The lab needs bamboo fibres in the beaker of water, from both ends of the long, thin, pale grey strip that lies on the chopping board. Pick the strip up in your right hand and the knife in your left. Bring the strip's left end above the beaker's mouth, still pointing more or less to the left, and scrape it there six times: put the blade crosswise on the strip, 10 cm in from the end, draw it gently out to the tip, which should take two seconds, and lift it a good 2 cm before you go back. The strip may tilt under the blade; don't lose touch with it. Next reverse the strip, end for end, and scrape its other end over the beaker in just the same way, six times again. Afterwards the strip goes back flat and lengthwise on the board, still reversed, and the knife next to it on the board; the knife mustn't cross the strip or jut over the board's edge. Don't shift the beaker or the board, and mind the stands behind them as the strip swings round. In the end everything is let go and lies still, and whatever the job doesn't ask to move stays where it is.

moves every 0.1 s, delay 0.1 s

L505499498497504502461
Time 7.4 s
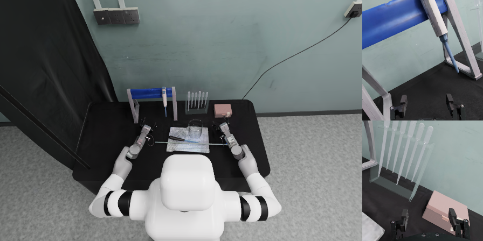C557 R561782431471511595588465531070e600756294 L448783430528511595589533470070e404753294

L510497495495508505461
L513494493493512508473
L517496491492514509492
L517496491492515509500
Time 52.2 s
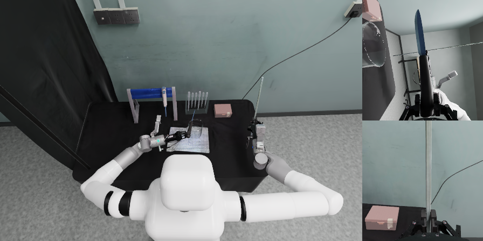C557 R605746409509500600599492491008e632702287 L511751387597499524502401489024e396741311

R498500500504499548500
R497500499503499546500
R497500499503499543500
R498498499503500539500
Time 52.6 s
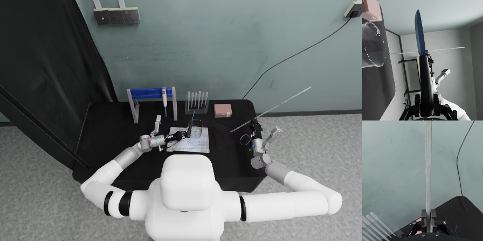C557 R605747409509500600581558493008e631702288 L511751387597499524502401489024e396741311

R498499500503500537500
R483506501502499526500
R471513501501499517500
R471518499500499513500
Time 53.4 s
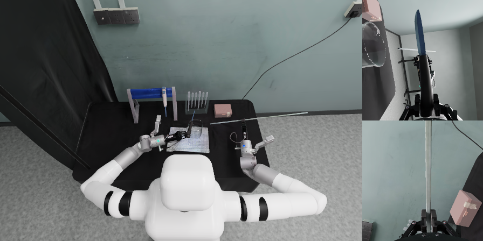C557 R589753411508499600530595498008e628719290 L511751387597499524502401489024e396741311

R475515501501500513500
R475515501500500512500
R487510500500500507500
R489507500500500506500e488523491
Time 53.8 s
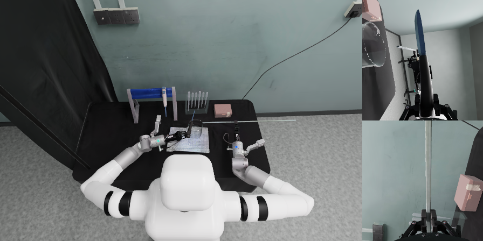C557 R580758411508499600514599500008e623731290 L511751387597499524502401489024e396741311

R489507500500500506500e486526489
R489510499500501506500
R492508500500501505500
R493506500500500504500
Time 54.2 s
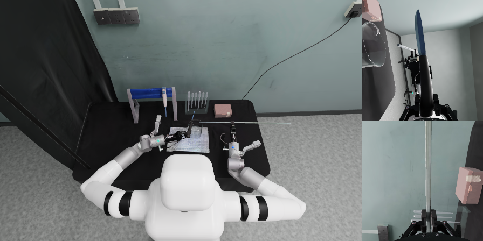C557 R576760412509499600506600500008e618740287 L511751387597499524502401489024e396741311

R494505500500500503500e488517490
R494504500500500503500e485520487
R495507499499501504500
R495506500500500504500
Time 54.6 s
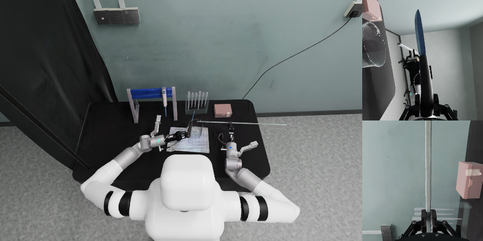C557 R573762412509499600502600501008e614745285 L511751387597499524502401489024e396741311

R497504500
R500502499e492509491
Re493508492
R501503499
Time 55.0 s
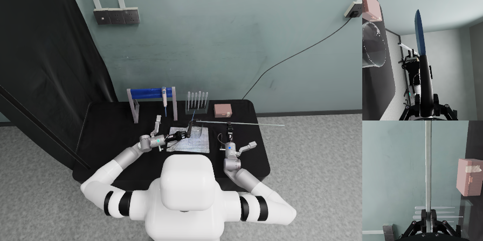C557 R571762412508499600499600502008e611748284 L511751387597499524502401489024e396741311

hold
hold
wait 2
L515498499
L530495497
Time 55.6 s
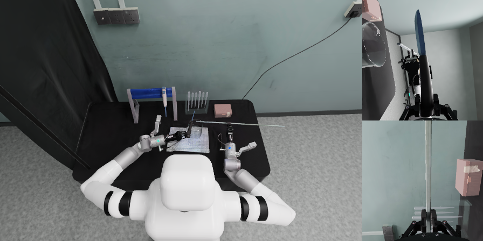C557 R571763412508499600499600501008e610749283 L511751388597499524502401489024e397742311

L535492494
L535495494
L537498496
L536500495
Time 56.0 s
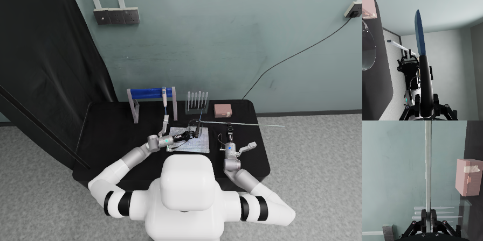C557 R571763412508499600499600501008e610749283 L524750386597499525502401489024e403746314

L535503495
L536507496
L533507496
L521511497
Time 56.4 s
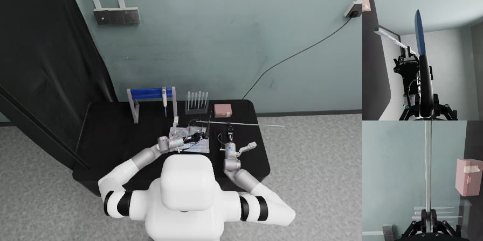C557 R571763412508499600499600501008e610749283 L538751385597499524502401489024e412750317

L511517498
L505520499
L503519498
L501514498
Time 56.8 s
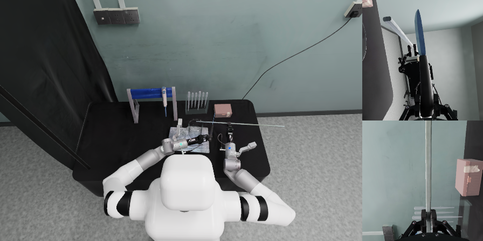C557 R571763412508499600499600501008e610749283 L541757385597499524502401489024e416751318

L499510498
L494506498
L490504498
L488503499e494501493
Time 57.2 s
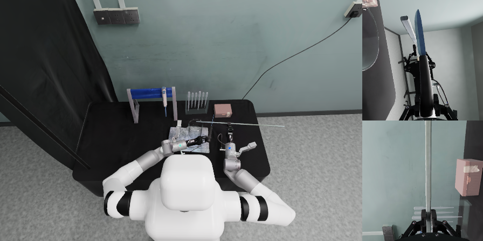C557 R571763412508499600499600501008e610749283 L540760385597499524501401489024e416751317

L487502499e494501493
L487502500
L486503500
L487503500
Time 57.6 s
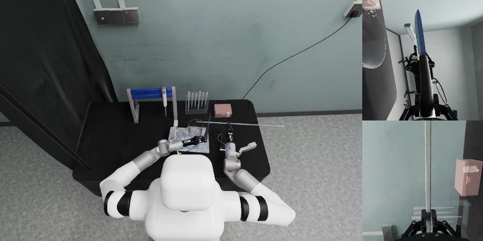C557 R571763412508499600499600501008e610749283 L535761385597499524501401489024e413751315

L487503499
L487503499
L486503499
L487503499
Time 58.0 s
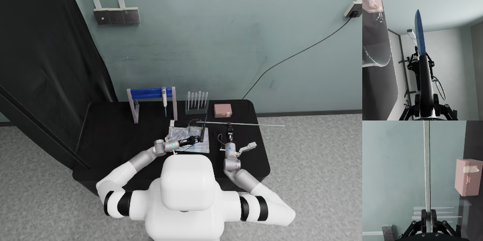C557 R571763412508499600499600501008e610749283 L529761385597498524501401489024e409750314

L487503500
L487502500
L486503500
L487503499
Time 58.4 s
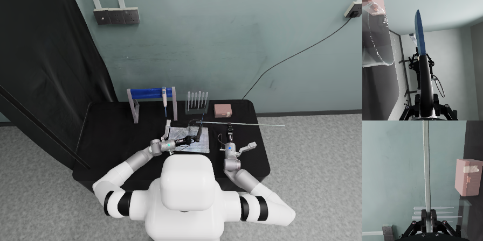C557 R571763412508499600499600501008e610749283 L524761386597498524501401489024e406748313

L487503499
L487503499
L487503499
L487495499
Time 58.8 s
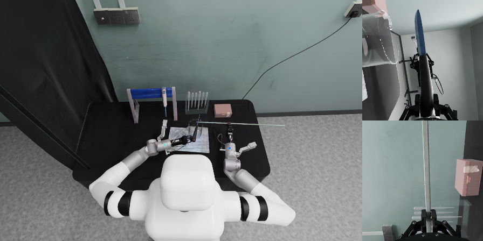C557 R571763412508499600499600501008e610749283 L518762386597498524501401489024e403747312

L486487500
L486474500
L486465500
L507473499
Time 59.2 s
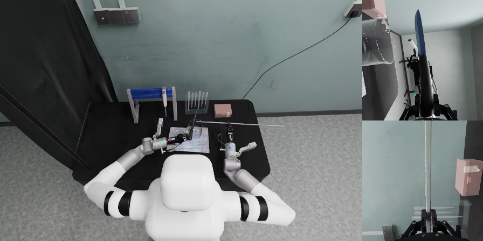C557 R571763412508499600499600501008e610749283 L513755387597499524502400490024e399744311

L527487498
L534492495
L534495495e522514506
L537498496e525515507
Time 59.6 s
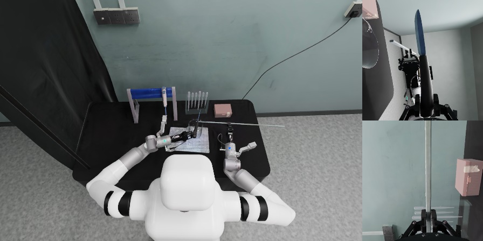C557 R571763412508499600499600501008e610749283 L521750386597500524502401489024e402745313

L535499496
L535504496
L536507497
L532506496
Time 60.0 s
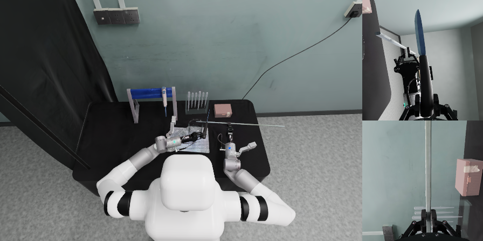C557 R571763412508499600499600501008e610749283 L535751385597499524502401489024e411750315

L520511497
L511518499
L505520499
L503519498
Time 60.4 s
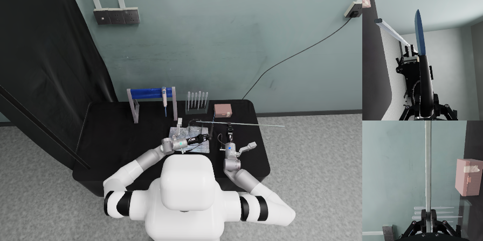C557 R571763412508499600499600501008e610749283 L541756385597499524502401489024e417752317

L501514498
L499510498
L494505498
L490504498
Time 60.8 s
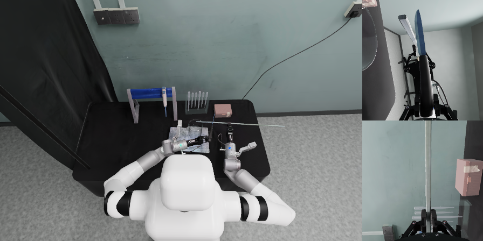C557 R571763412508499600499600501008e610749283 L541760385597499524501401489024e417753316

L487503499
L487503500
L487503500
L487503500
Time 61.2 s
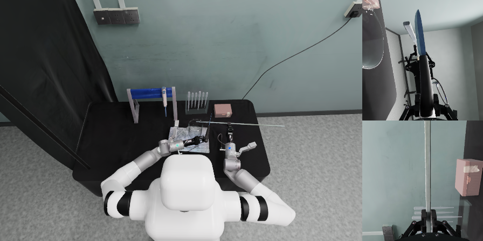C557 R571763412508499600499600501008e610749283 L536761385597498524501401489024e414752315

L487503499
L487503499
L487503499
L486503500
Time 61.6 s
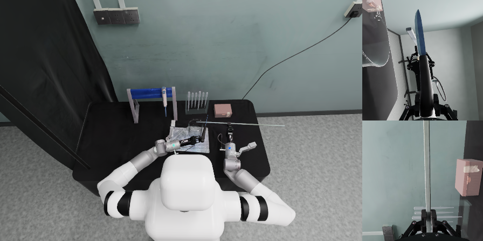C557 R571763412508499600499600501008e610749283 L531761385597498524501401489024e410750314

L486503500
L487503500e495500493
L487503499e495500493
L487503499
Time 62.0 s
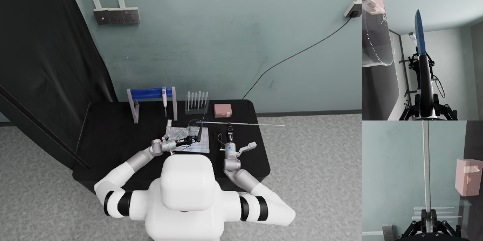C557 R571763412508499600499600501008e610749283 L525761386597498524501401489024e407749312

L486503499
L487503500
L487503500
L487503500
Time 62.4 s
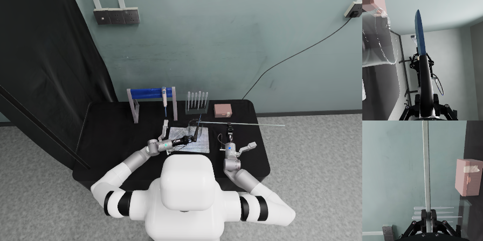C557 R571763412508499600499600501008e610749283 L520761386597498524501401489024e404748311

L486496500
L486487500
L486475499
L486466499
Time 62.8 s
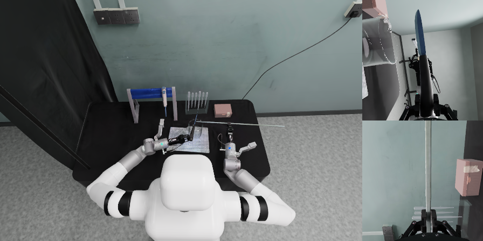C557 R571763412508499600499600501008e610749283 L514758387597499524502401490024e401746310

L492476500
L498491500
L501500498
L501500498
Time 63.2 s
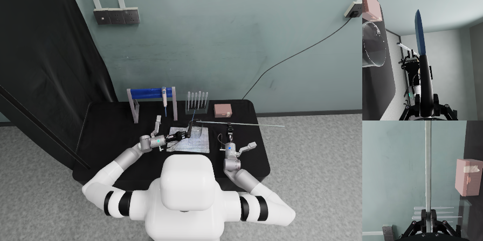C557 R571763412508499600499600501008e610749283 L511751387597499524502401489024e397743309

L501500498
L501500498
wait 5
L515498500
L530495499
L534492497
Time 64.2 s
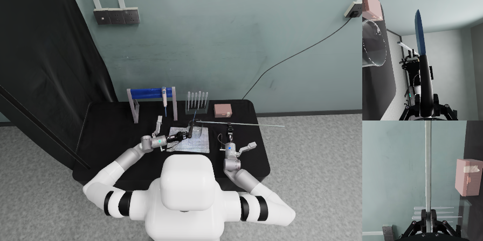C557 R571763412508499600499600501008e610749283 L515751386597500524502401490024e399744310

L533494498
L535498499
L535499498
L534503498
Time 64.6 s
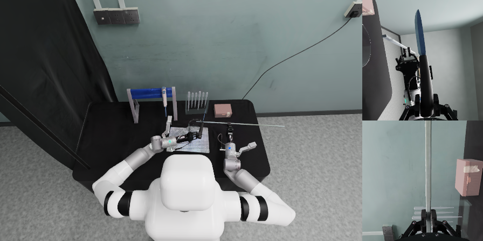C557 R571763412508499600499600501008e610749283 L528750385597499524502401489024e407748314

L535507499
L531507499
L519511500
L509517501
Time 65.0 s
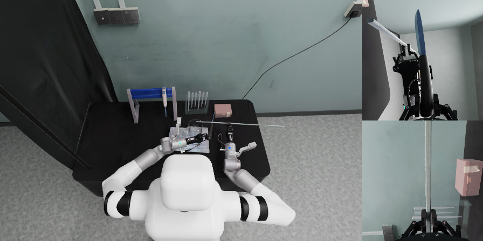C557 R571763412508499600499600501008e610749283 L541753384597499524501401489024e416752316

L504520501
L502518500
L499513501
L497510501
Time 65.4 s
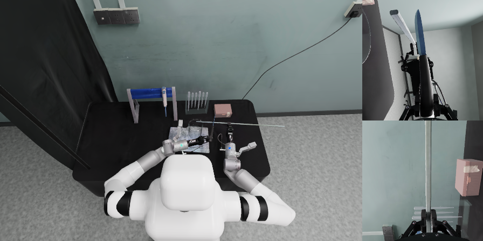C557 R571763412508499600499600501008e610749283 L542759384597499524501401489024e418753316

L493506501
L489504501
L486503502
L485503502e493500493
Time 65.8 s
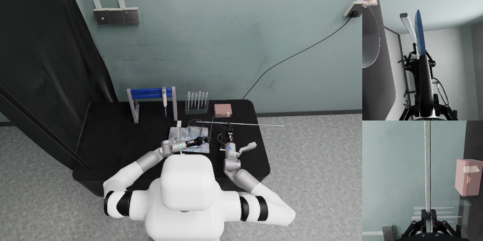C557 R571763412508499600499600501008e610749283 L539761384597498524501401489024e416753315

L485503502e494500493
L485503503
L485503503
L485503502
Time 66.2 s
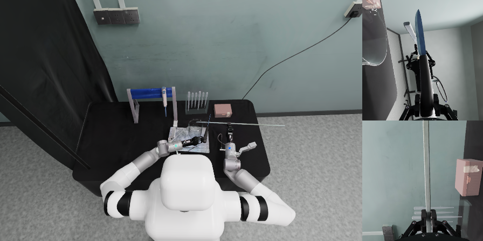C557 R571763412508499600499600501008e610749283 L534761384597498524501401489024e413752313

L486503502
L486503502
L485503502
L485503502
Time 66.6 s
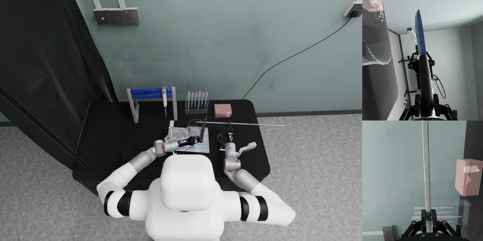C557 R571763412508499600499600501008e610749283 L529762385597498524501401489024e410751312

L485503502
L485503502
L485503502
L486503502
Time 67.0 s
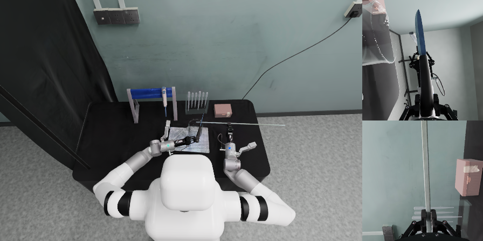C557 R571763412508499600499600501008e610749283 L523762385597498524501401489024e407750311

L486502502
L485502502
L485495502
L485487502
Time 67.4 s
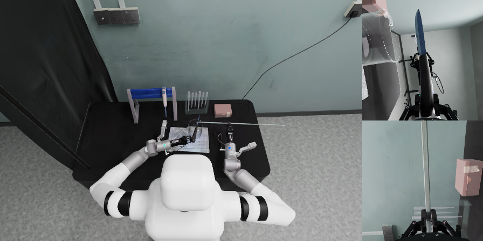C557 R571763412508499600499600501008e610749283 L518762386597499524501401489024e403748310

L485474502
L485465502
L505473501
L526486500
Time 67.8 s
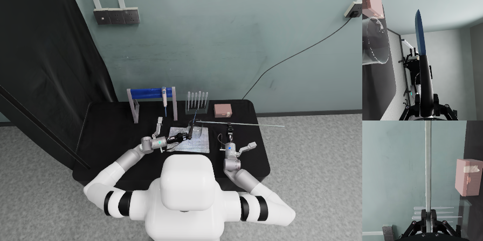C557 R571763412508499600499600501008e610749283 L513753386597499524502401490024e399745309

L532491497
L533494497
L535497499e525514507
L535499498e526514506
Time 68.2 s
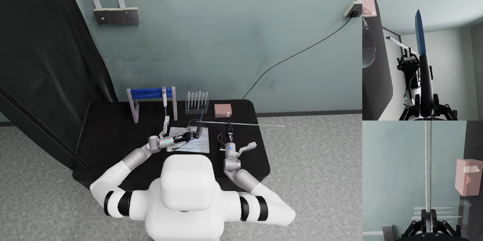C557 R571763412508499600499600501008e610749283 L525750385597500524502401489024e405748312

L534502499
L535507500
L531506499
L518511500
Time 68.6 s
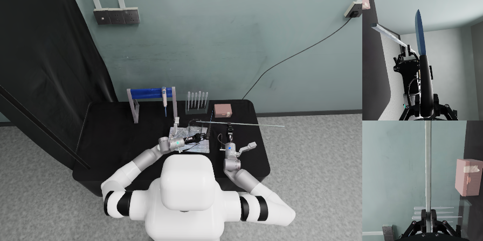C557 R571763412508499600499600501008e610749283 L539752384597499524502401489024e415752314

L509517501
L504520501
L502518500
L499513501
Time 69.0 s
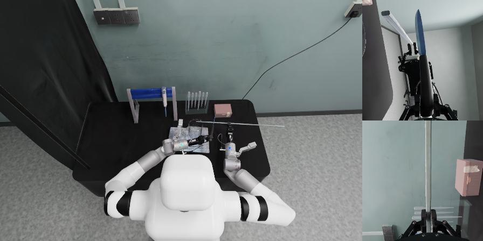C557 R571763412508499600499600501008e610749283 L542758384597499524501401489024e419754315

L498510501
L493505501
L489504501
L485503502
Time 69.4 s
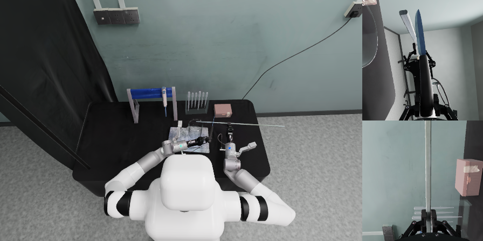C557 R571763412508499600499600501008e610749283 L541761384597498524501401489024e418754314

L485503502
L485503502
L485503502
L485503502
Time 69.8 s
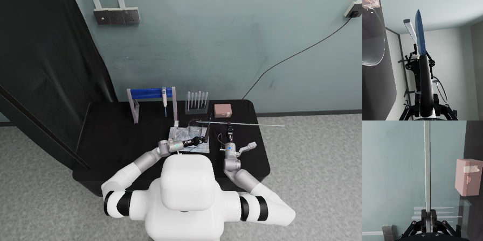C557 R571763412508499600499600501008e610749283 L535761384597498524501401489024e414753313

L486503502
L486503502
L485503502
L485503502
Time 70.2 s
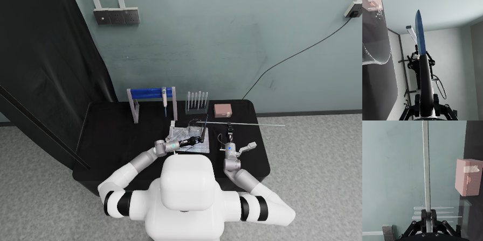C557 R571763412508499600499600501008e610749283 L530761384597498524501401489024e411752312

L485502502
L485502502
L485503502
L486503502
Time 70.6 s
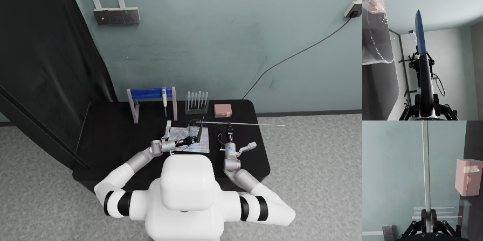C557 R571763412508499600499600501008e610749283 L524762385597498524501401489024e407750311

L486503502
L485503502
L485503502
L485495502e493498494
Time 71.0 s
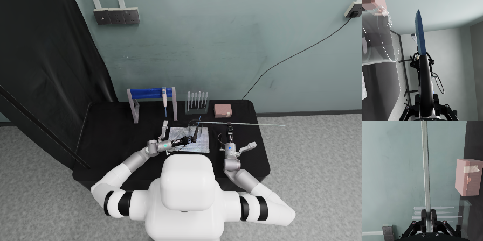C557 R571763412508499600499600501008e610749283 L519762385597498524501401489024e404749310

L485486502e492496494
L485473503
L485465502
L491476502
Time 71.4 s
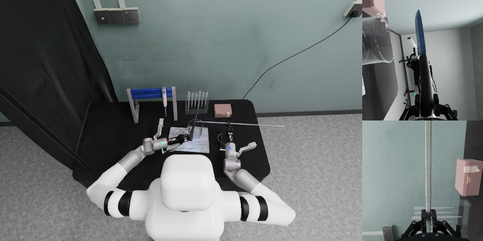C557 R571763412508499600499600501008e610749283 L514755386597499524502400490024e401747308

L496491501
hold
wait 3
L515497500
L529495500499499500490
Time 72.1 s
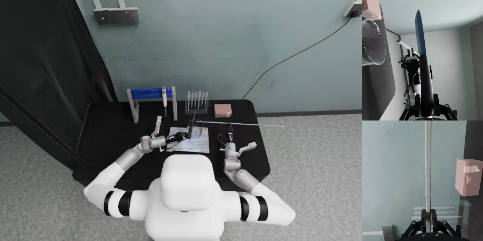C557 R571763412508499600499600501008e610749283 L513752386597499524502401489024e399746308

L533491498
L533495498
L536498498
L535500498
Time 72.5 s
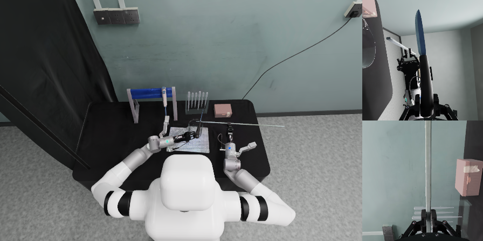C557 R571763412508499600499600501008e610749283 L525750386597500525502401490024e406749311

L534503499
L535507500
L531507498
L519512499
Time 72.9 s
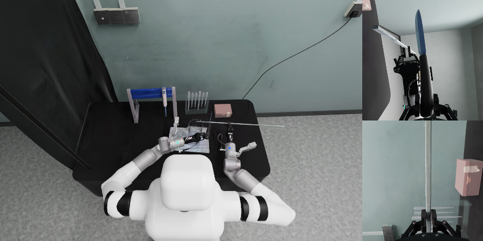C557 R571763412508499600499600501008e610749283 L538752385597499525502401490024e415753314

L510518500
L505521501
L503519500
L499514500
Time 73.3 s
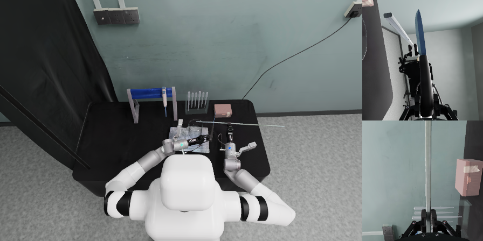C557 R571763412508499600499600501008e610749283 L542758384597499525501401490024e419754315

L498510500
L493506500
L489505500
L486504501
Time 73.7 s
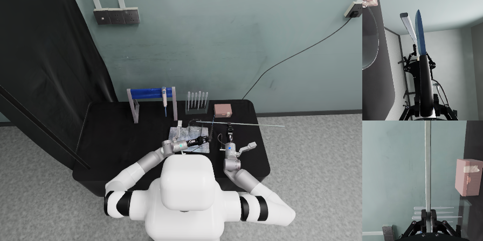C557 R571763412508499600499600501008e610749283 L541761384597498524501401490024e418754314

L485504501
L485504501e493500493
L486504501e494500493
L486503502
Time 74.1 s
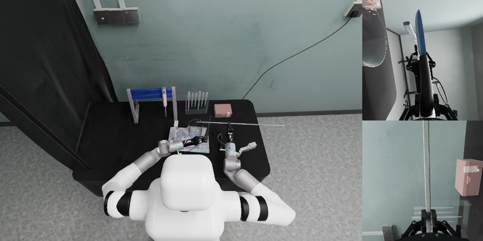C557 R571763412508499600499600501008e610749283 L535761385597499524501401490024e415754312

L486503502
L485504502
L485504501
L486504501
